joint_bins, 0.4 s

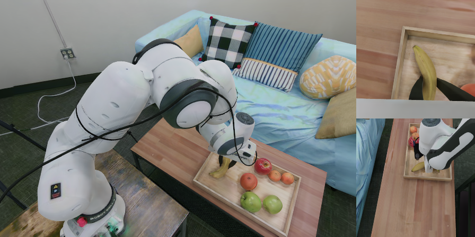R joints -34 41 8 -120 -9 160 12, 496 -234 31, -2 4 -100, 24 -97 -4, 31. Camera -19 -361 875, 53 44 -73, 63 -78 -1

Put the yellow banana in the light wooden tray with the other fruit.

129 128 127 128 128 127 129 91
